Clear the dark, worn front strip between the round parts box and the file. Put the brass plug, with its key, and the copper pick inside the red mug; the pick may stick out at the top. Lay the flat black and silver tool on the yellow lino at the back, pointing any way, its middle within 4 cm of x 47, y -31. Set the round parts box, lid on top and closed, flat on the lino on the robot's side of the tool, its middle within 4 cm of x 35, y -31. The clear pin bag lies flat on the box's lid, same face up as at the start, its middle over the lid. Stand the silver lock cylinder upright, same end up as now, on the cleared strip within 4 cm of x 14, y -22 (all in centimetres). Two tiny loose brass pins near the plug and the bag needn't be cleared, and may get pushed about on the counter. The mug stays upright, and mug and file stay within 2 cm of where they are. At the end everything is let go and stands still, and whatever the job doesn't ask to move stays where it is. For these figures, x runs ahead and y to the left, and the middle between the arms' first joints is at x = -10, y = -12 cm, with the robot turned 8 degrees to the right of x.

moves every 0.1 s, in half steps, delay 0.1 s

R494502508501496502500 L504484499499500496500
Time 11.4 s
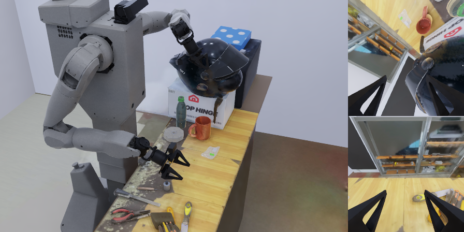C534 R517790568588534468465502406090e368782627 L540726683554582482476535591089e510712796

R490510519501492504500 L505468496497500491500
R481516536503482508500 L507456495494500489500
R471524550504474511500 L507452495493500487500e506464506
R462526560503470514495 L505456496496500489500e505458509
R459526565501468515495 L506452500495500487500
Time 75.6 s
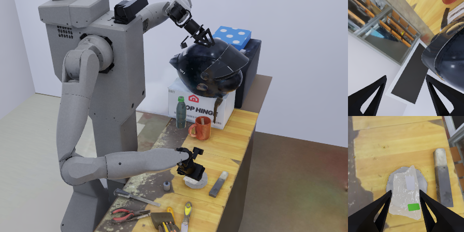C534 R528819593525586543586500449065e408766543 L547695680574562474489549586089e513692798

R502504506499500498515
R502502506502498499510
hold
R503500503
hold
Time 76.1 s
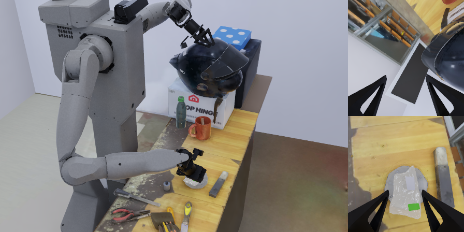C534 R528820593526586544586500449078e408767544 L547695680574562474489549586089e513692798

hold
hold
hold
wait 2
R498478501
R497454499
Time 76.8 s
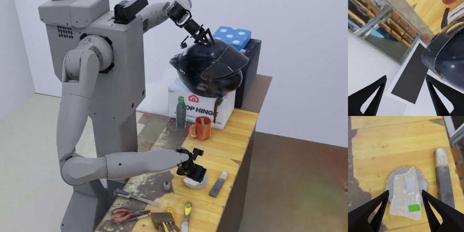C534 R527818595525586545587501450078e409765542 L547695680574562474489549586089e513692798

R487448494492494503500
R479450482486490503500
R466464470479484505496
R450480471475478509500
R443488471474474509493
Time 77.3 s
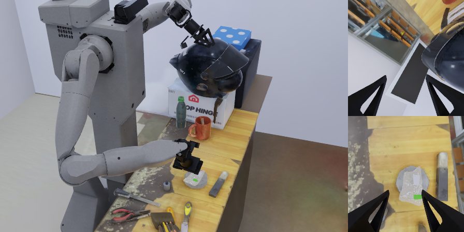C534 R519811593515592537592501461074e409759536 L547695680574562474489549586089e513692798

R446484468473474507500
R449482465472476506495
R448482467472474504500
R445484471471474502495
R450484473473476501500e486468477
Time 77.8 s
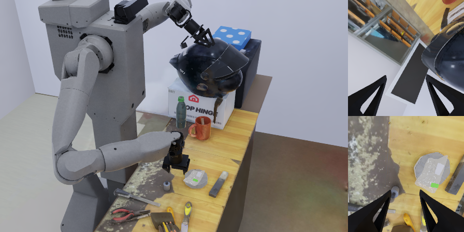C534 R504809587502599516599500484065e408749527 L547695680574562474489549586089e513692798

R470486481484486502500e490482489
R478498486487490500500
R476508487487488500500
R473508490490490501500
R488508491493496498500
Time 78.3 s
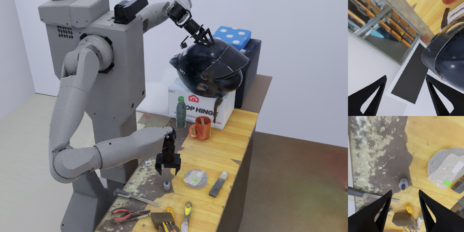C534 R496810585499600504600501496063e406745524 L547695680574562474489549586089e513692798

R497512492
R500514494
R499514496498498501500
R497516497
R497516497
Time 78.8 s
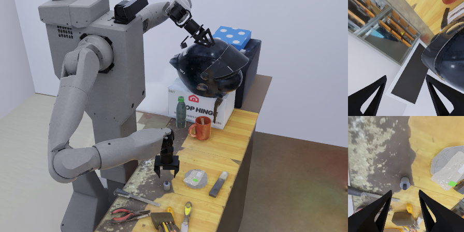C534 R496812583500600501600500497063e406744524 L547695680574562474489549586089e513692798

R499512498
R500506500
hold
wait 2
R501516497
R499532498
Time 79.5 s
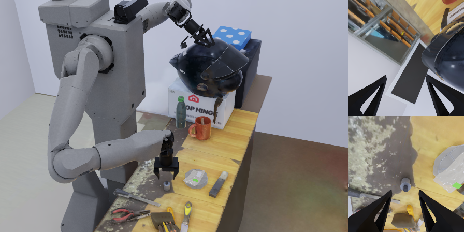C534 R496814583501600501600499498063e405745525 L547695680574562474489549586089e513692798

R496544499
R494546502
R498540501
R497534499
R497520499
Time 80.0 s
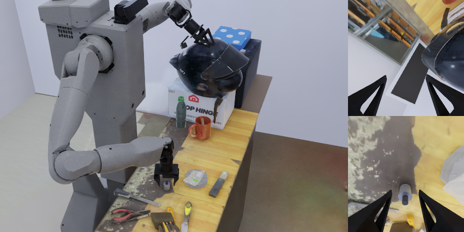C534 R496824582500600501600500497063e405748527 L547695680574562474489549586089e513692798

R498514501
R501512502
R500508500499500498460
R498504501500500500460
R497502499500500500460e496506506
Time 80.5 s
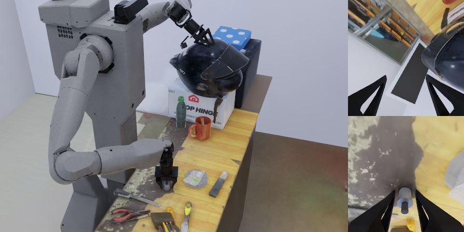C534 R496827582501600501600499497030e404749528 L547695680574562474489549586089e513692798

R500500500500500500471
R496502501500500500471
R498500501500500500471
R498480501
R498460501
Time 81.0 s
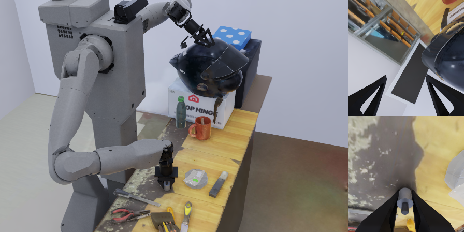C534 R496826583501600501600499498030e404750528 L547695680574562474489549586089e513692798

R502466499
R506484494
R506494492
R504496494
R504496494
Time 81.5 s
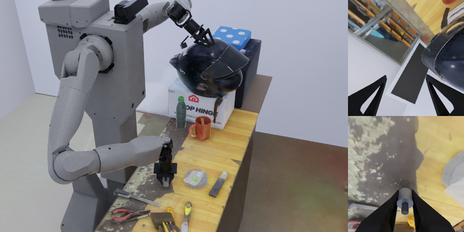C534 R495823584500600501600500498030e404749527 L547695680574562474489549586089e513692798

R504496494
R504496494
R501498497
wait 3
R496500518500494500490
R490498537500490500490
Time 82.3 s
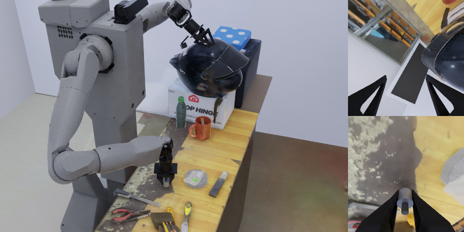C534 R495822583501600500600499498030e404749528 L547695680574562474489549586089e513692798

R485496560501484502490
R483496578503480501490
R490494574502482499490
R489492572501482497490
R487494572501480497490
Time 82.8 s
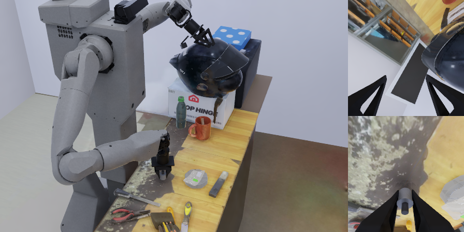C534 R490822597500600499599500512030e407753530 L547695680574562474489549586089e513692798

R486494581502478499490
R492494556502486499490
R495492557504486499490
R490492563501482497490
R485494573502480499490
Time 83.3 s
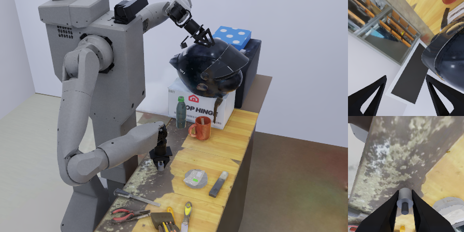C534 R486822613500600499596501528030e412758535 L547695680574562474489549586089e513692798

R490494561504486499490
R496496550501488497490
R496498542499488498490e533506510
R492500543500488500490e536504506
R499494534502492499490
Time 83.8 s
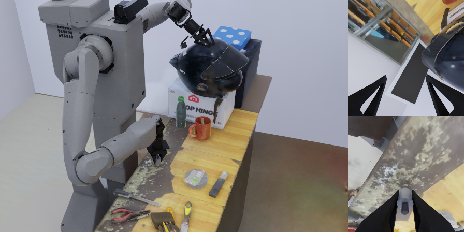C534 R482823623499600499593501537030e416761538 L547695680574562474489549586089e513692798

R506502523
R502512516501496497490
R499516515
R496514514e515500501
R496512512501496502490e516496498
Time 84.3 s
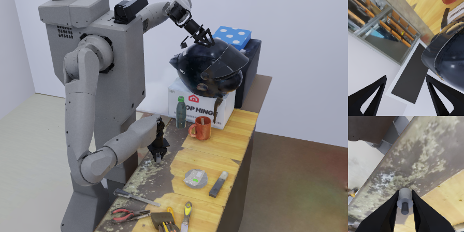C534 R483824627501600500592499539030e419762539 L547695680574562474489549586089e513692798

R500510506
R511508502
R506510504
R500506506502498499527
R499502509502498499527
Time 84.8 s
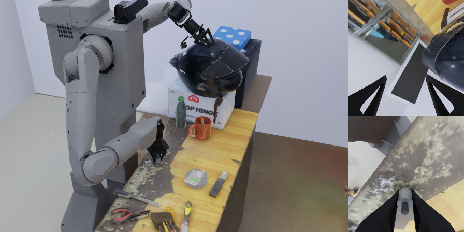C534 R483827627500600500592500540033e420762539 L547695680574562474489549586089e513692798

R500500506500500500523
R498500507500500500505
R498500507
R498500505
hold
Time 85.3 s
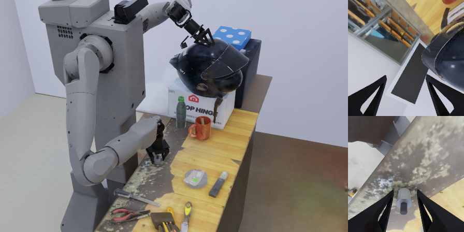C534 R484827628500600500592500540055e421762539 L547695680574562474489549586089e513692798

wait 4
R500484500
R500466500
R502442499
R508426497
R514416486501500496516
R515416478499500498516e532456463
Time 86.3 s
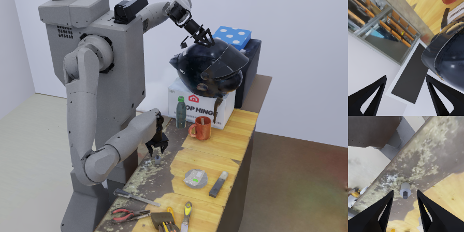C534 R483811629500600501591500541066e424758537 L547695680574562474489549586089e513692798

R513426470499500498528e530450460
R520432466499500496521
R512462474497500499511
R504488488
R495502498
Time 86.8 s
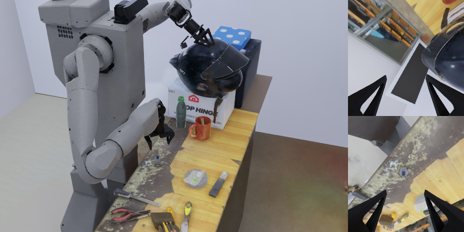C534 R486800623501600500592499540090e428752532 L547695680574562474489549586089e513692798

hold
hold
hold
hold
hold
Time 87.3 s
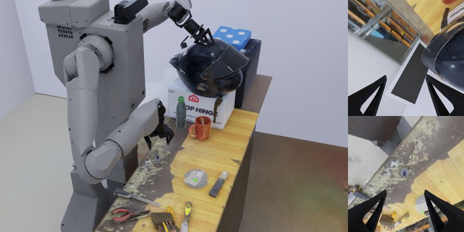C534 R485800623501600500591499540090e428752531 L547695680574562474489549586089e513692798

hold
hold
hold
hold
hold
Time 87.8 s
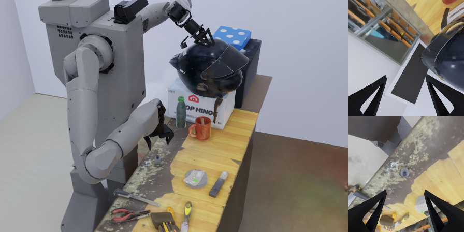C534 R485800623501600500591499540090e428752531 L547695680574562474489549586089e513692798

hold
hold
hold
hold
hold
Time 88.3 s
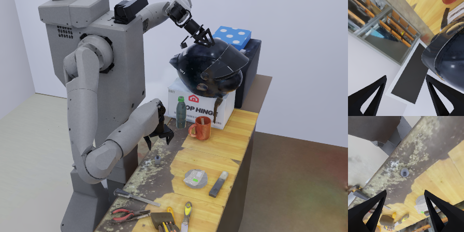C534 R485800623501600500591499540090e428752531 L547695680574562474489549586089e513692798

done
